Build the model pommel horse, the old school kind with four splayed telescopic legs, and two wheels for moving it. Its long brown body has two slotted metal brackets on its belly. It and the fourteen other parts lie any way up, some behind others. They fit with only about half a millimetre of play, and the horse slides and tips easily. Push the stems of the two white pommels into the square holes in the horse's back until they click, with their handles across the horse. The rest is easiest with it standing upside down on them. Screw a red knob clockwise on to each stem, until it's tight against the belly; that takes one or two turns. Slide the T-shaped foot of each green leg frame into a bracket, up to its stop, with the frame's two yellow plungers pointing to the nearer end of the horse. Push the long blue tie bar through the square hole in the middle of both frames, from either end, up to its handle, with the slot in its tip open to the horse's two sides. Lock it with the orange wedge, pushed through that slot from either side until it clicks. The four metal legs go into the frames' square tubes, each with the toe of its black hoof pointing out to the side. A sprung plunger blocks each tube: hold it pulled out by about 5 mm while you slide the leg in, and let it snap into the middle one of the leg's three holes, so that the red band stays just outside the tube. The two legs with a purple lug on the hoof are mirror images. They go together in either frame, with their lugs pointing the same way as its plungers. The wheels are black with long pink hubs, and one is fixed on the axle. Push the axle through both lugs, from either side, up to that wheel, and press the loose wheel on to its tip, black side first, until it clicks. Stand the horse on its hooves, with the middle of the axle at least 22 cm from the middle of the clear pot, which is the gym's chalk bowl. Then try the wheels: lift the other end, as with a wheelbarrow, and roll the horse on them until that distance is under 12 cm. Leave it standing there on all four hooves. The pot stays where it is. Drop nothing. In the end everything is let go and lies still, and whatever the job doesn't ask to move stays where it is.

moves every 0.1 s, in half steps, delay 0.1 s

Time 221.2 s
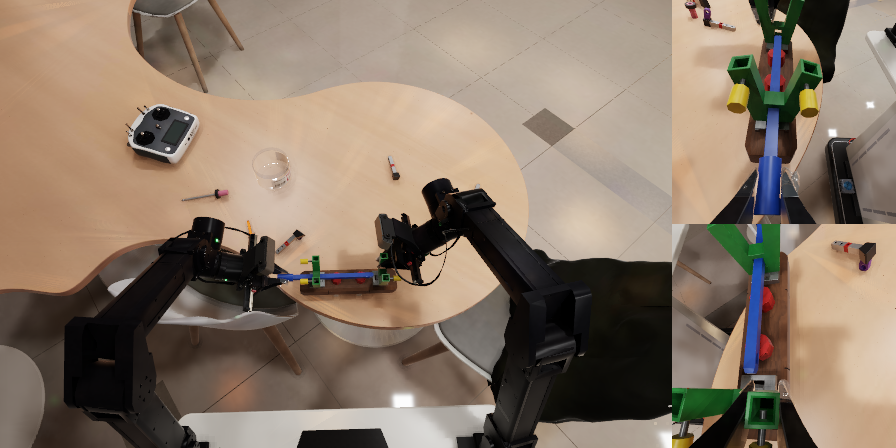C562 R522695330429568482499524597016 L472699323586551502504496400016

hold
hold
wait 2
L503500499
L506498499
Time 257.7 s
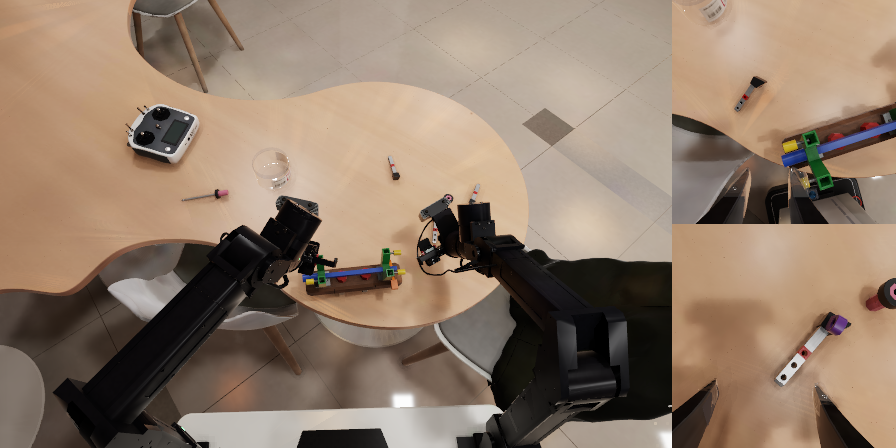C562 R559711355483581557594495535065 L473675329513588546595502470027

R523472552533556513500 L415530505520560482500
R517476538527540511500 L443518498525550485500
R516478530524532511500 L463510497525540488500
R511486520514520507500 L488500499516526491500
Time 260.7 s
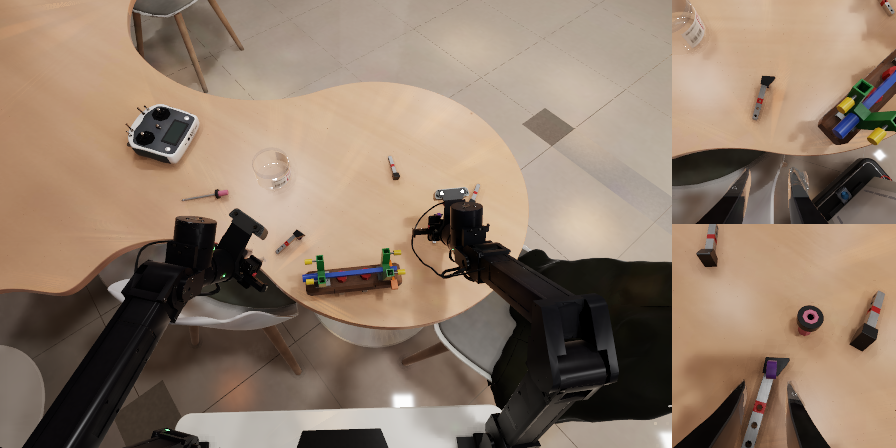C562 R562709366498568574600500503027 L458680328538579549580499440027

R501518527
R501516523503500502500
R500512517
R500508514
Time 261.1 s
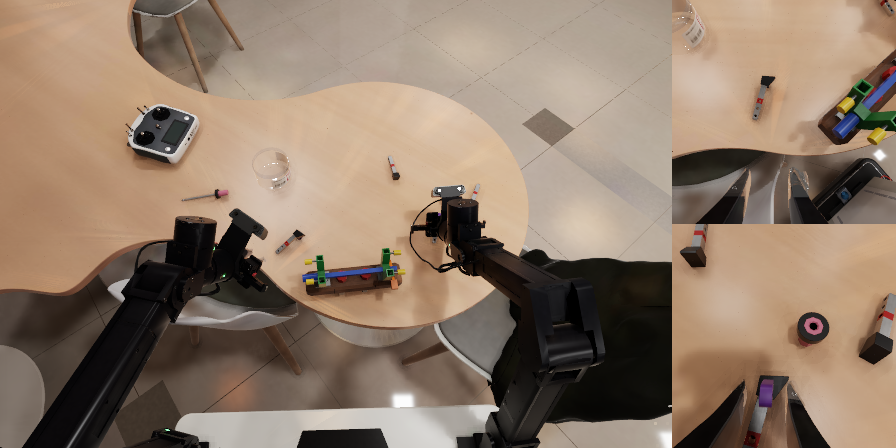C562 R563714370498567574600500503027 L458680328538579549580499440027

R498502511
R499500504
hold
hold
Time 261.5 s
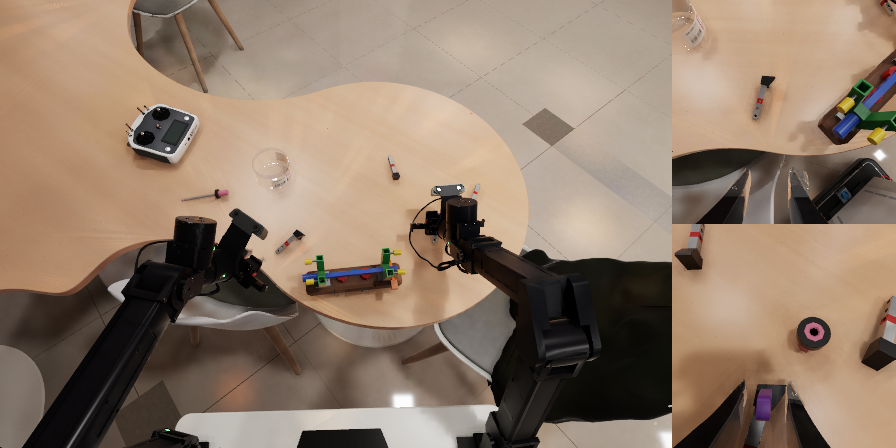C562 R563714372498567574600500502027 L458680328538579549580499440027

R499500502500498500473
R497500501500498500473
R497500501500498500486
R500502500500498500493
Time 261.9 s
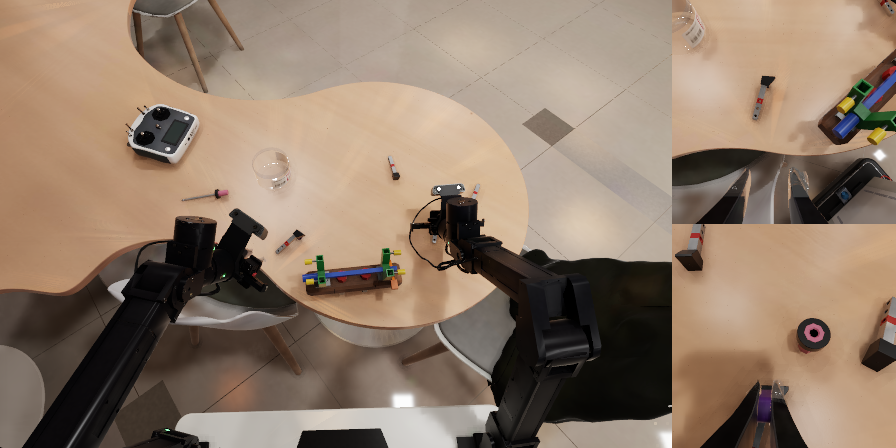C562 R563714372498567574600500503008 L458680328538579549580499440027

R498502499500498500493
R500500500500500500493
hold
hold
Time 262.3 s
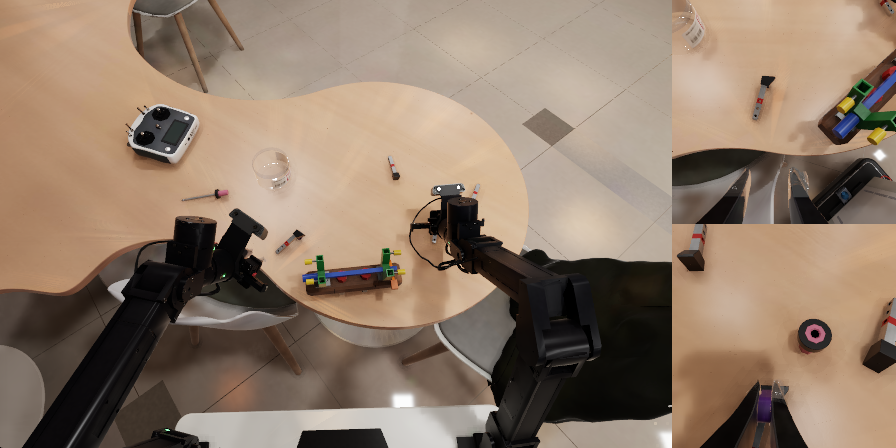C562 R563714372497567575600501503008 L458680328538579549580499440027

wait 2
R502464487
R502428475
R470404487510504524493
R439410504521508548493
R408424515525506570493
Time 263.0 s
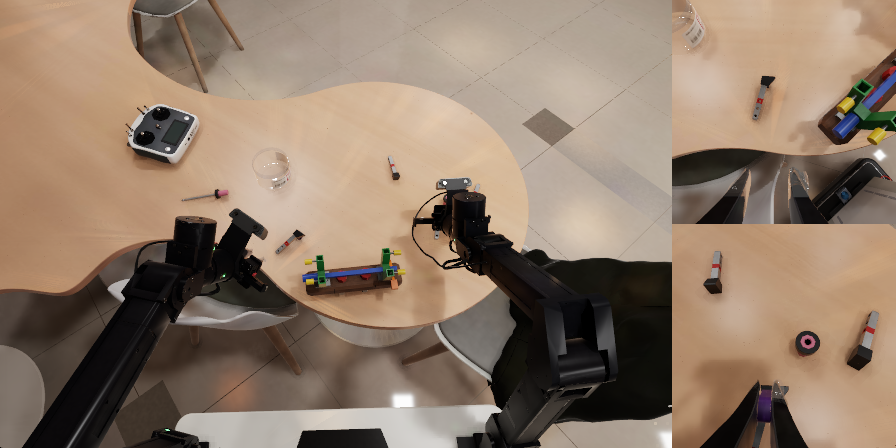C562 R558700370491562578599512501008 L458680328538579549580499440027

R402422520527506581493
R398418515524502586492 L522482510491494482500
R398412508521498590493 L547464520481486460500
R400410495517492589493 L570448526467482441500
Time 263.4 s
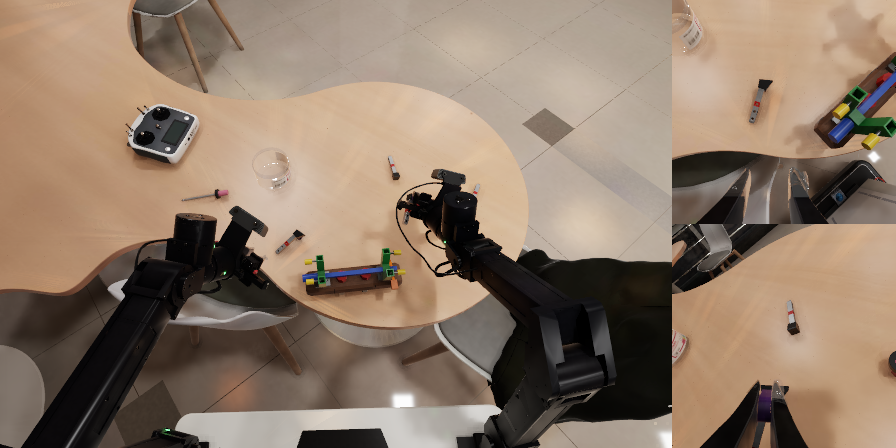C562 R540688372467539586581558505008 L462677331544576548581489443027

R402406487512488588493 L579442522456480434500
R405408472506480587493 L580436518447480432500
R407406463504474587493 L575434515441482433500
R412408448499466584493 L569432508436486437500
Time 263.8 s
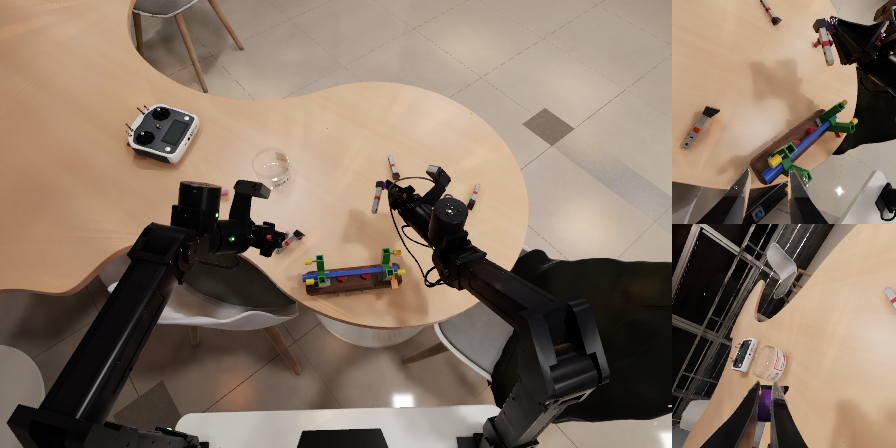C562 R522673368444511582539591514008 L476664336569564534572442463027

R418408439495462581493 L566432506434488441500
R429418434492460572492 L558434503432492447500
R438424431491458564492 L550436500433496449500
R447436428489456555492 L539446495440500459500
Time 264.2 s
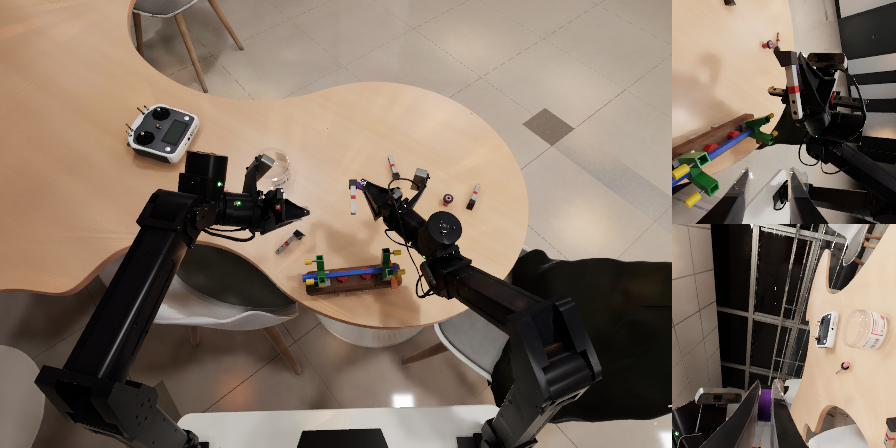C562 R508658357427484566491599514008 L486652339587546517548412495027

R453440427488456550492 L531454494449502468500
R465454438491464538492 L521466495460502477500
R476464450493472529493 L515474496466502482500
R491482474494484515492 L508486496478502490500
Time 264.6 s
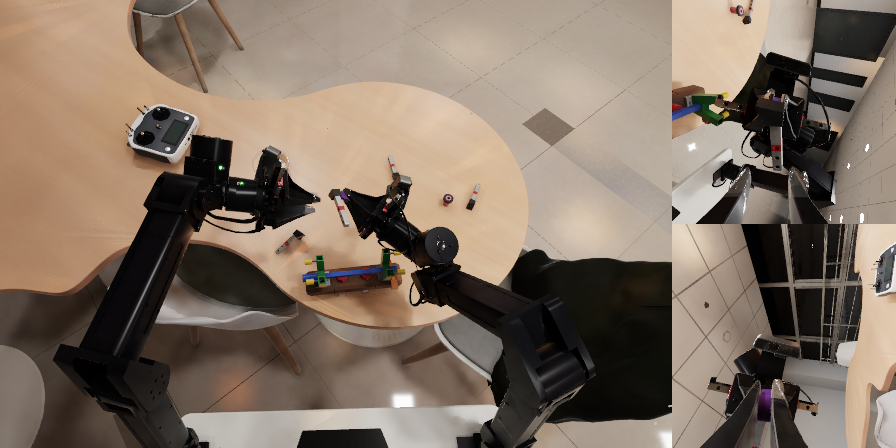C562 R501650345419468550464593503008 L491645339594534506533407518027

R498492489497492508492 L504494498489502495500
hold
hold
hold
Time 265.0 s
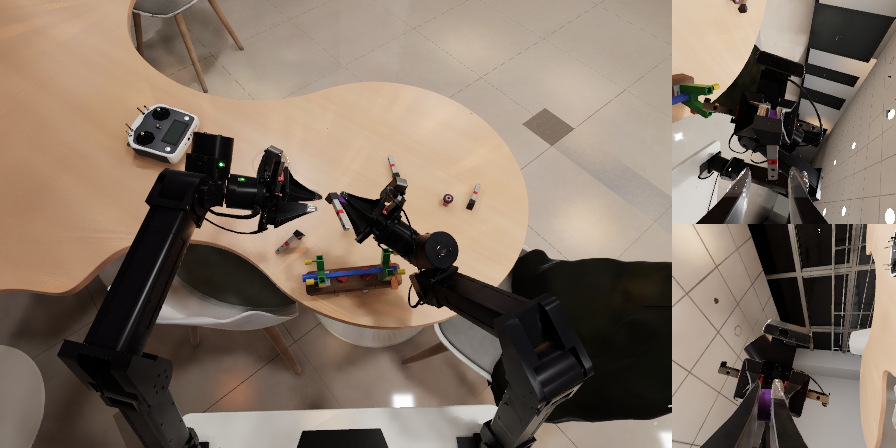C562 R500649344419466547461592500008 L491644339594533505531407521027

hold
hold
hold
hold
